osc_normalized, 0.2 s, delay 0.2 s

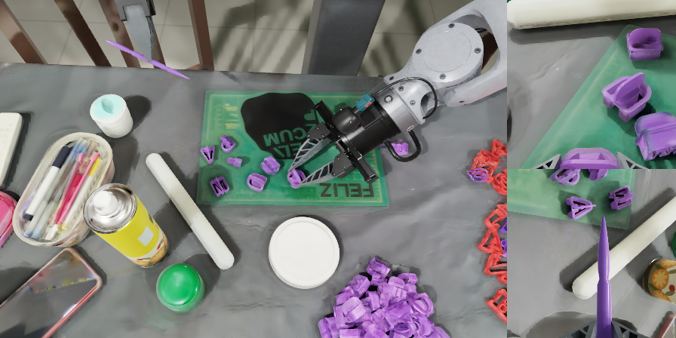R 254 -334 159, 60 14 -79, 78 11 62, 6. L 376 -117 23, 37 -73 -57, -89 -46 1, 26. Camera 624 -191 536, -45 0 -89, 0 100 0

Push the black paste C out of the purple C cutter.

[-0.006, 0.018, 0.002, -0.028, -0.012, 0.075, 1.00, 0.016, 0.009, 0.002, 0.001, -0.009, -0.056, 1.00]
